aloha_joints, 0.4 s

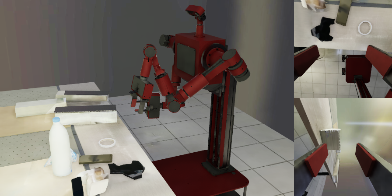R joints 102 -107 -146 -83 -86 74 -15, 431 -62 94, 96 -27 2, -2 0 100, 52. L joints -141 -102 107 -105 -1 143 -22, 582 338 254, 25 1 -97, 1 -100 -1, 92. Torso joints 565. Base. Head 0 45. Camera 1135 1797 875, -36 -87 -34, -92 39 0
[-2.462, -1.777, 1.870, -1.826, -0.017, 2.491, -0.382, 1.00, 1.787, -1.867, -2.547, -1.456, -1.494, 1.287, -0.254, 0.56, 0.565, 0.000, 0.000, 0.000, 0.000, 0.783]

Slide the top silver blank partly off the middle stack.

[-2.462, -1.777, 1.870, -1.826, -0.017, 2.491, -0.382, 1.00, 1.787, -1.867, -2.548, -1.456, -1.494, 1.288, -0.253, 0.55, 0.565, 0.016, -0.012, 0.000, 0.000, 0.783]
